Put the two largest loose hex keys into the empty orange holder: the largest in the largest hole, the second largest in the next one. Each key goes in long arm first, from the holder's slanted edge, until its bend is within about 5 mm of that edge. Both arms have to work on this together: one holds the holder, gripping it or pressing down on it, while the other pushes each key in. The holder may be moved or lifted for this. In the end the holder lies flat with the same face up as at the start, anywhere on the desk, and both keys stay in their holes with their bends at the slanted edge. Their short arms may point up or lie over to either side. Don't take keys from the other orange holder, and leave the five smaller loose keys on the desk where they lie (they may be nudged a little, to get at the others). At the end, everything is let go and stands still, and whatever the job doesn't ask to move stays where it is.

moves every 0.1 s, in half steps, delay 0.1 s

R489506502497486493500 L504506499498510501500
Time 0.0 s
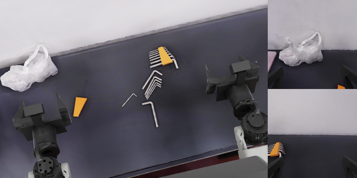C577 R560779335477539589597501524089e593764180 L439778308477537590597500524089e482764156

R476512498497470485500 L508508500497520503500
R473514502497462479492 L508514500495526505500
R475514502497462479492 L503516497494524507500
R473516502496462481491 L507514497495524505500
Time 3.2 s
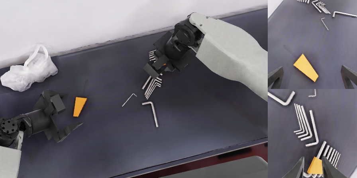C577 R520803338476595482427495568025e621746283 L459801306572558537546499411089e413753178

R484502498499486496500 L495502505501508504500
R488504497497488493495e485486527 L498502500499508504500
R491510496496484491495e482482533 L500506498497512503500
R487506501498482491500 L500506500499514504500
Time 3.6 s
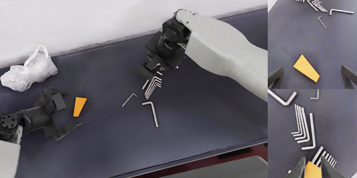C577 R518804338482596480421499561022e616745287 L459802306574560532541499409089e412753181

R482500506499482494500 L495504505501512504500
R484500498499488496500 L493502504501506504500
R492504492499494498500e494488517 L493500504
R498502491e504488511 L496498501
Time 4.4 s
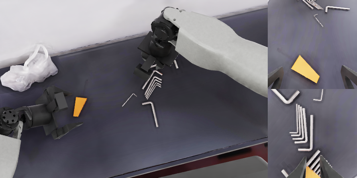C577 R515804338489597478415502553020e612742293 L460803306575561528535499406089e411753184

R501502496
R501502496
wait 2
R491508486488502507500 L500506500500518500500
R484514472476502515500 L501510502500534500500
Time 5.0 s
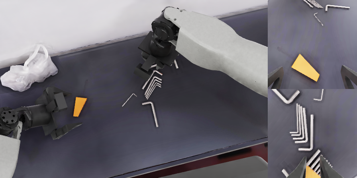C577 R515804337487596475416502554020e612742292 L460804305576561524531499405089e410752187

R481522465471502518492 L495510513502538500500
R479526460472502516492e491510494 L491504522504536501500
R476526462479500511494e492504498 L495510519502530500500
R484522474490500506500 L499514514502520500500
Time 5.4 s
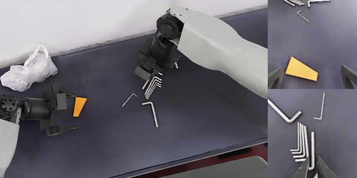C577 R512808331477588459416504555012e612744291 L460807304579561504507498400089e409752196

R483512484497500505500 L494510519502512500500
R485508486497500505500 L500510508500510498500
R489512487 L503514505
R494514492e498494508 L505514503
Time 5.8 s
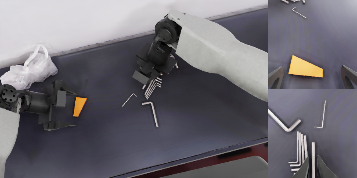C577 R510810328475587457416503555012e611744291 L459809307579561498498499400089e409753202

R495514495e500492510 L506516499
R500508500 L504512499
R500506508 L504510501
R501510506 L504512501e497498503
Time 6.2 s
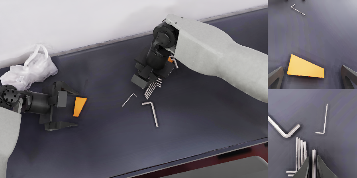C577 R509813327474586455416503554012e611744291 L459812307579561497497499400089e410754203

R499508504 L504510499e495496503
R498504501
hold
hold
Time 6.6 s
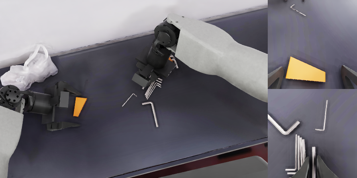C577 R509814327474586455416503554012e611744291 L460813307580560497497499400089e410754204

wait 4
L500504500
L500506502
L500506500
L500506500
L500506500
L500506500
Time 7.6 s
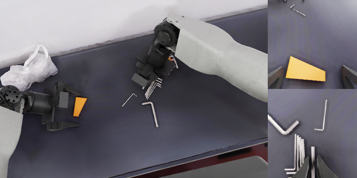C577 R509814328474586456416503555012e610744291 L460813307580560497497500400089e410753204

L500506500
L498506500
L498506500
L498506500
R504500509 L498506500500500502460
R509498514 L496506499500500502460
R512498517 L497504493498502501470
R514500518 L503502495500500500489
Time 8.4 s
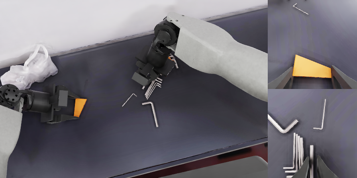C577 R509814328474586456416502554012e610744291 L460813308579561498497501400057e410753204

R515500516 L503502495500500500489
R517500514 L503502497500500500489
R517500514e507484514 L503502497
R516500510e507484514 L503502497
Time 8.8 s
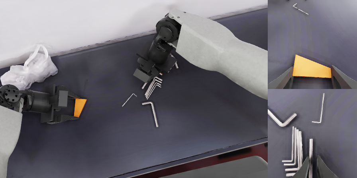C577 R510814331473586456416502554012e610743292 L460813308580561499498501400057e410753204

R514496511500500498488
R511498505499500498488
R505496497
R505496497
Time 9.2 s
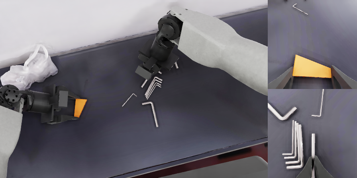C577 R511814333473586457416502555004e611742294 L460813308580561499498501400057e410753204

R503498497
hold
hold
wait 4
R500490502 L500484498
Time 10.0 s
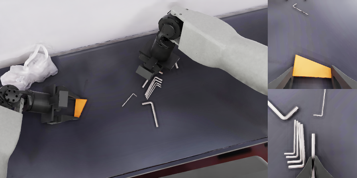C577 R512814333474586456416503554004e611741294 L460813308580561499498501400057e410753204

R500482502 L500466498
R478474491500508500496 L501470502500484500490
R456468479502516500496 L498476516502468499490
R437478469501524502496 L499488514502460499490
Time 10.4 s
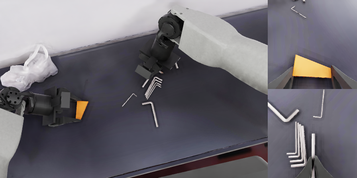C577 R511811332474586457418504558004e611741294 L461811307579562503504499400057e410753200

R432494466501528504496 L505492503500462498490
R434510458499530504496 L508496500500478498490
R435512454500530502496 L506494501503494497490
R435510454500530502496 L496494516
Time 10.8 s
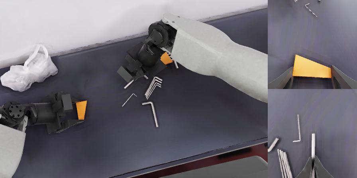C577 R498809327463586466434502575004e609745290 L463813305577562516523497403057e411753191

R433504460501530502496 L491496521506498499490
R434502464501530502496 L492504517
R443504464501526502496 L490510516
R456506469501518502496 L491512514
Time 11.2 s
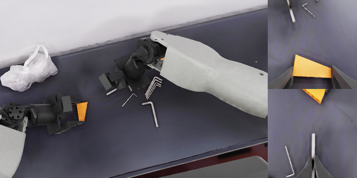C577 R488809322456586475450500587004e607750286 L462813305578561516521499402057e411754191

R464508477500508502496 L491516512501494502490
R470510489 L490518506499494504490
R469508493 L491522504499494504490
R478508497 L491522504499494504490
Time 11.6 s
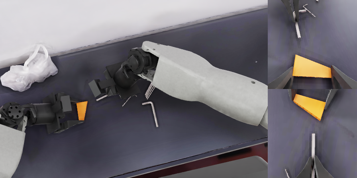C577 R481811318454586477455500589004e603753283 L462813306578560516521499402057e411754192

R482506498 L490526500499496504490
R486506499 L488532497497494505490
R484506498 L489536493497494505490
R482506496 L490540491494494507490
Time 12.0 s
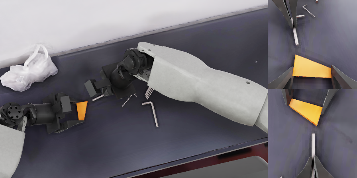C577 R478811318454586477455500589004e600754282 L462813306579560517521500402057e411754192

R484506496 L490538491494494507490
R484504498 L490538491494494507490
R490502500 L490538491494494507490
R494502501 L488538491494494507490
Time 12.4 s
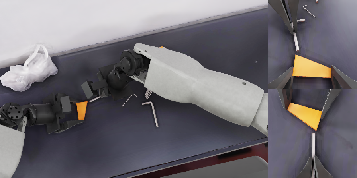C577 R476812318454586477455500589004e599755282 L462813306579559517521500402057e411754192

R496500501 L490538491494494507490
R496502501 L490538491494494507490
R496502501 L490538491494494507490
R496500499 L490538491494494507490
R496500499 L488538491494494507490
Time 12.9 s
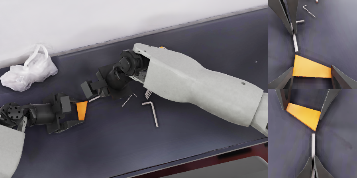C577 R476812318454586477455500589004e598755282 L462813306579559517521500402057e411754192

L490538491494494507490
L490538491494494507490
L490538491494494507490
L488538491494494507490
L490538491494494507490
R502500492 L490538491494494507490
R501500486 L490538491494496507490
R504504482 L490538491494496507490
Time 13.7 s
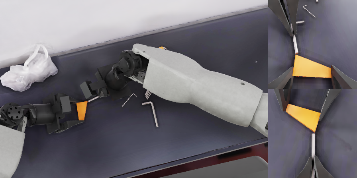C577 R476812318454586478455499589004e598755282 L462813306579559517521500402057e411754192

R503502480 L490538491494494507490
R505506479 L490538491494494507490
R507506479 L488538491494494507490
R505506487 L488538491494494507490
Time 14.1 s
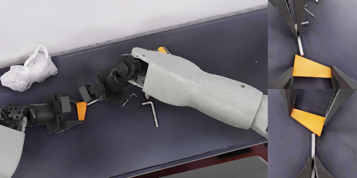C577 R475812314453586478455499589004e598755281 L462813306579559517521501402057e411754192

R506506493 L490538491494494507490
R505504497 L490538491494494509490
R505504497 L488538491494494509490
R505504497 L490538491494494507490
R505502497 L490538491494496507490
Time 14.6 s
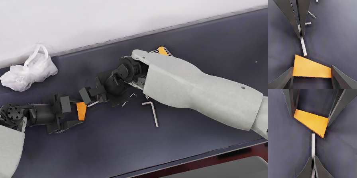C577 R475812314454586478455499589004e599756281 L462813306579559517521501402057e411754191

L488538491494496509490
L488538491494494509490
L490538491494494507490
L490538491494494509490
R494502499 L490538491494494509490
R489502495 L490538491494494509490
R489502495 L488538491494496509490
R486500497 L488538491494496507490
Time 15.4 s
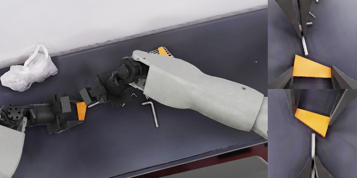C577 R475813313454586478455499589004e599756281 L462813306579559517521501402057e411754191

R488500497 L490538491494494507490
R492504500 L490538491494496509490
R494504501 L490538491494494509490
R491498502 L488538491494494509490
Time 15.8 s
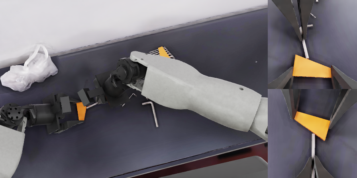C577 R474813313454586478455499590004e598756281 L462813306579559517521501402057e411754191

R491490502 L488538491494494509490
R490492506 L488538491494494509490
R491494510 L490538491494496509490
R492494508500512502496 L490538491494496509490
R495494505500526502496 L488536491494494509490
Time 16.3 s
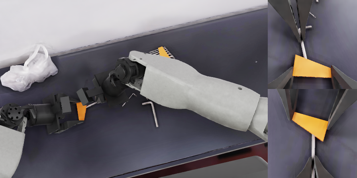C577 R474813313454586478457501590004e598757279 L462813306579559518521501402057e411754191

R496498499502534500496 L490538491494496507490
R495500497504534501496 L490538491494496507490
R495500495502528500496 L488538491494496509490
R494498492501522502496 L490538491492496508490
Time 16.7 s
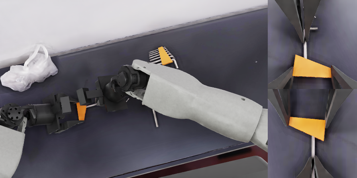C577 R474813312451586487475501597004e599760273 L462813306579559518521501402057e411754191

R490498491501510502496 L490538491492496508490
R485498492 L490536491494496509490
R485498492e485510486 L488538491494494509490
R483498494e481510485 L488538491494494507490
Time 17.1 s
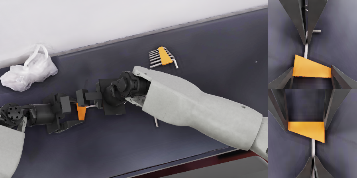C577 R473813311450586492482499598004e598762269 L462813306579559517521501402057e411754192

R479498491 L488538491494494509490
R478498491 L488538491494494509490
R483498494 L490538491494494509490
R488498497 L488538491494496509490
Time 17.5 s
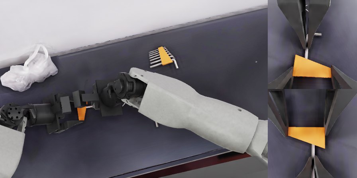C577 R471813310450586492483499598004e596764267 L462813306579559517521501402057e411754191

R492498498 L488538491494496509490
R494498499 L488538491494496509490
R494498499 L488538491494494509490
R496496499 L488538491494494507490
R496496499 L488538491494496509490
L490538491494496509490
L488538491494494509490
R498500500500500500514 L488538491494496509490
R500500500500500500510 L488538491494496509490
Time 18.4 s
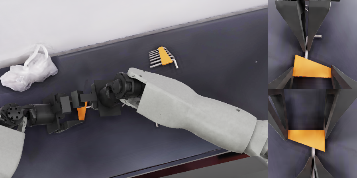C577 R470813310450586492483499598004e595764267 L462813306579559517521501402057e411754191

R500500500500500500508 L488538491494496509490
R503502503 L488538491494496507490
R503502503 L488538491494494507490
R503502503 L490538491494494509490
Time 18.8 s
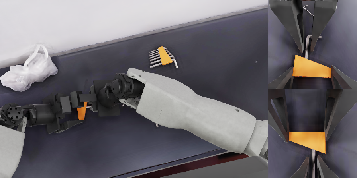C577 R469813310449586492482499598013e595764267 L462813306579559517521501402057e411754191

R504492501498502508500 L488538491492494508490
R504482501496502518500 L488538491492494508490
R523484497495502530494 L488538491494496509490
R546492494495500532494 L490538491494496509490
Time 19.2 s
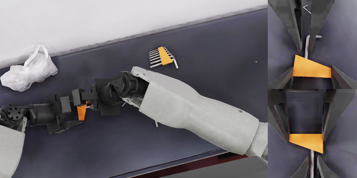C577 R469809311439578491483498598010e598765263 L462813306579559518521501402057e411754191

R562518488493502531495 L488538491494496509490
R562534488491502531500 L488538491494496509490
R538534486494502517500 L488538491494496509490
R517534490497500503505 L490538491494496509490
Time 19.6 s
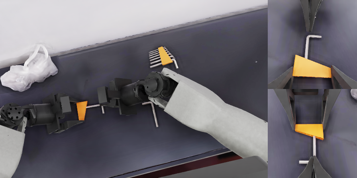C577 R479812310424564489484499599001e607766255 L462813306579559518521501402057e411754191

R483514494500500500505 L490538491494496509490
R460502495500500500505 L488538491494496509490
R451500491 L488538491494496509490
R453502491 L488538491494496509490
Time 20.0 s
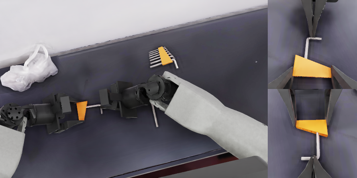C577 R474813308424564488484499599001e605767253 L462813306579559518521501402057e411754191

R466502494 L490538491494496509490
R476502498 L490538491494496509490
R480502499 L488538491494496509490
R481502502 L488538491494496509490
